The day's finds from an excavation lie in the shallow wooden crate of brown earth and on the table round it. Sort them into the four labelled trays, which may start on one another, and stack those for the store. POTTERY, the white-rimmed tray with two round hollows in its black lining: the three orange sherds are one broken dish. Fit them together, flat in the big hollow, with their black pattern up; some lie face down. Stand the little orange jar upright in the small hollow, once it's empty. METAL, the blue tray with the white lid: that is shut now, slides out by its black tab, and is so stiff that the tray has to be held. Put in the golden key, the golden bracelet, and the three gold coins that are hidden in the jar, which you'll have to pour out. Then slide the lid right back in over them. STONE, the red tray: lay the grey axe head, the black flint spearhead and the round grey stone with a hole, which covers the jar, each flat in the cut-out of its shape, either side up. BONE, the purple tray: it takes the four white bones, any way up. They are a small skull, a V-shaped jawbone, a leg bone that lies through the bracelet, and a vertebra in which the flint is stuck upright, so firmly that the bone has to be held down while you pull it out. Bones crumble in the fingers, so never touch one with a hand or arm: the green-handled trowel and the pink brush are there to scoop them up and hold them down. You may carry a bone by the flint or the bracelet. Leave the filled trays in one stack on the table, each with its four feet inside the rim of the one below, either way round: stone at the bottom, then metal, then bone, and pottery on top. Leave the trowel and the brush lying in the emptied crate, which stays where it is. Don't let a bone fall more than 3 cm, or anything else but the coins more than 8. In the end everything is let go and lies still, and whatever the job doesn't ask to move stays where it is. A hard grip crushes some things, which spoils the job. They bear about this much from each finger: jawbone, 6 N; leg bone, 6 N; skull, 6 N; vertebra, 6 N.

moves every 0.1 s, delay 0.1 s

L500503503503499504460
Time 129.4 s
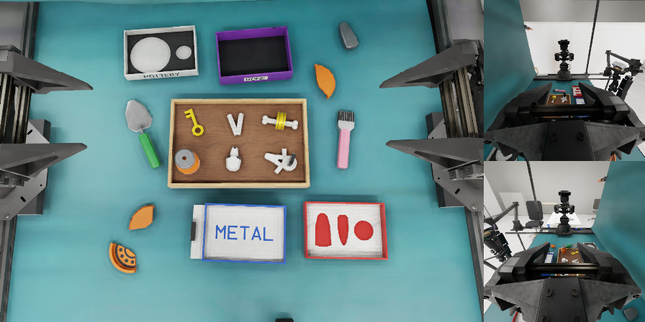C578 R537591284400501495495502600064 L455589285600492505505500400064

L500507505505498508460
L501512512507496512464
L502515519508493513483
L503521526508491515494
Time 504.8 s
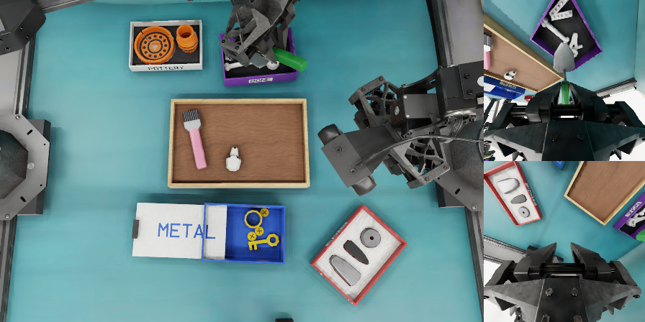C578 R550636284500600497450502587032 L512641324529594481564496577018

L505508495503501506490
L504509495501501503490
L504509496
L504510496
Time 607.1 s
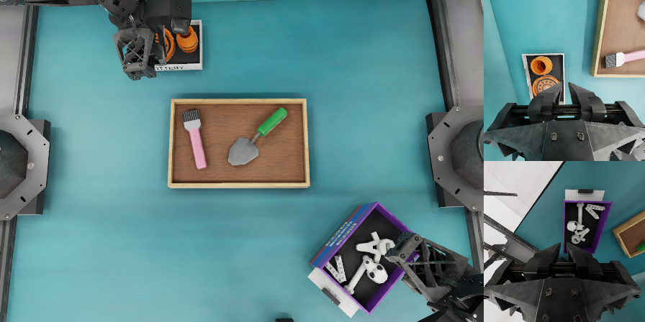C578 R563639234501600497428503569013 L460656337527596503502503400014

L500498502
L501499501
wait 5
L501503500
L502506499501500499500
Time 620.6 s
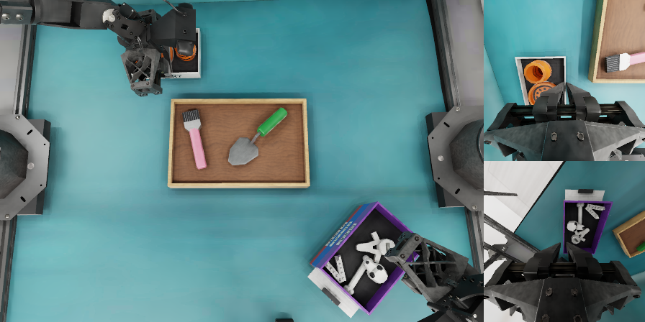C578 R563639234501600497428503569013 L462664333528596504502503400003

L511480501
L526479500
L537479500503501498497
L531484499502502498497
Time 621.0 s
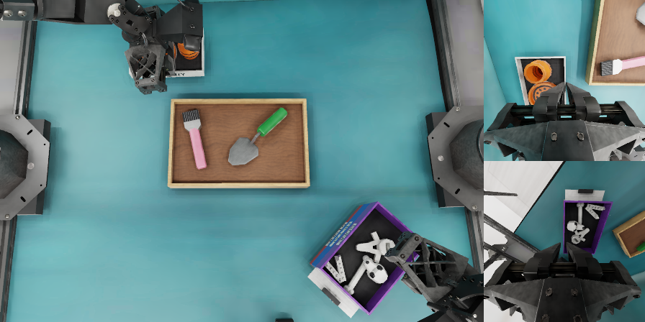C578 R563639234501600497428503569013 L466660332527596503503502400003

L531491499
L536493500
L542494501
L546494497
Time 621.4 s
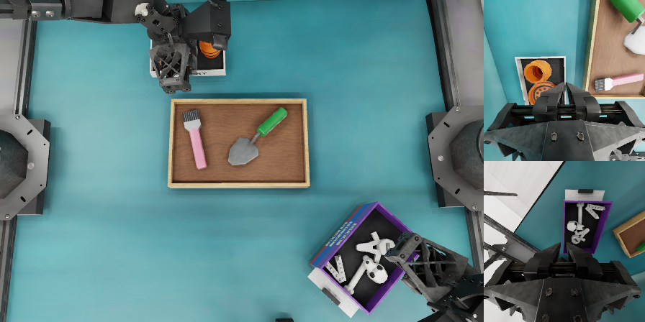C578 R563639234501600497428503569013 L477659331527596503502502400003

L547492498
L543491499
L530491501
L525493501
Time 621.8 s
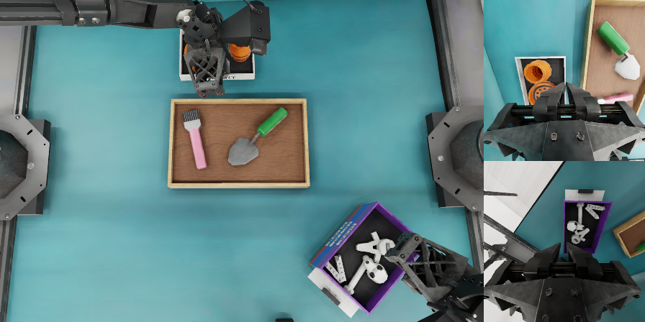C578 R563639234501600497428503569013 L492659329527596502501502400003

L524493502502500498497
L523494502
L521494501
L518492501
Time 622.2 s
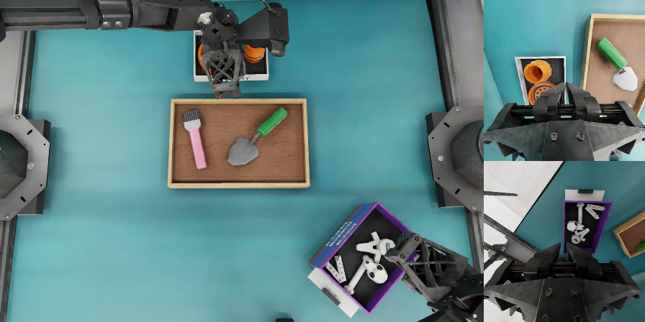C578 R563639234501600497428503569013 L498660329526596503502502400003

L512491501502500498497
L510492502502500497497
L510493502502500497497
L512494502502500497497
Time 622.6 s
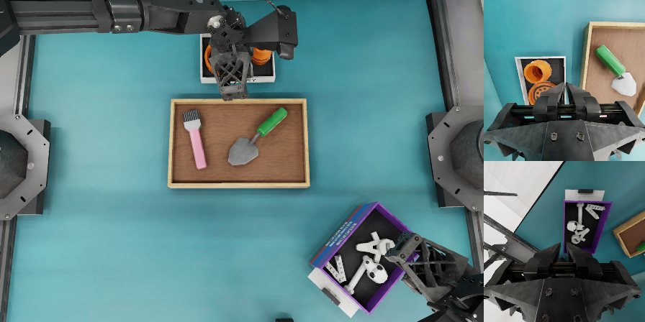C578 R563639234501600497428503569013 L500661329526596503502502400003

L512494502502500497497
L510494502502501497497
L508494502501501497497
L506492503502501498497
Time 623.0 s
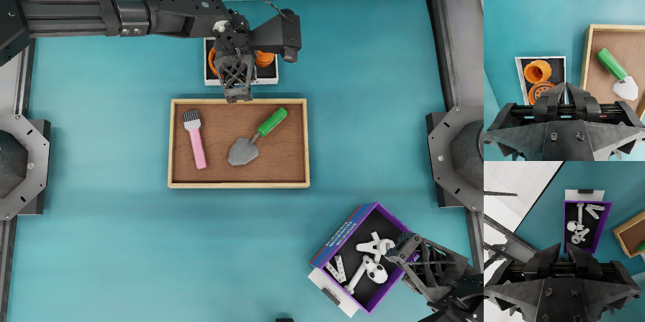C578 R563639234501600497428503569013 L502663329526596503502502400003

L506490503502500497497
L506489503502501497497
L506489503502500497497
L505489502
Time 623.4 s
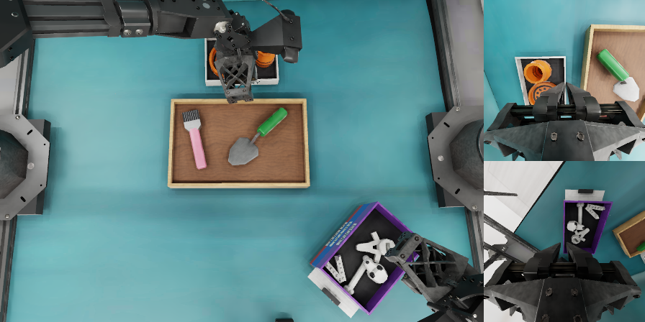C578 R563639234501600497428503569013 L502663329526596503502502400003

L505490502
L504491502
L503492501
L503492501
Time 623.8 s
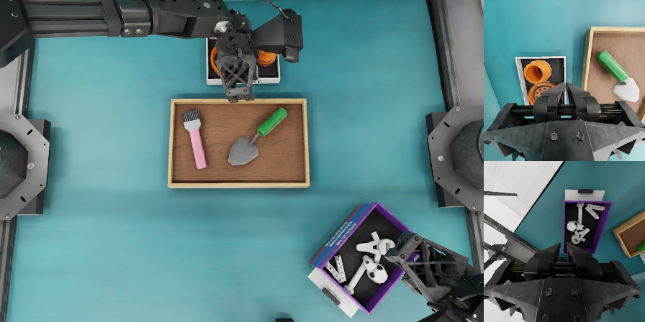C578 R563639234501600497428503569013 L503663329527596504502503400003

L502493501
L500495501
L501497500
hold
